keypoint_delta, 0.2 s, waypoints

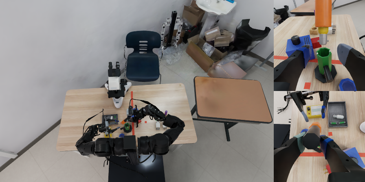R -86 1115 413, -75 67 -5, -5 1 100, 21. L -166 1208 404, 97 5 23, 22 10 -97, 41. Camera 1380, -2 86 50, 100 2 0

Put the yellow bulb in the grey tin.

R500500500499501520501500479 L507499505500502490501502500
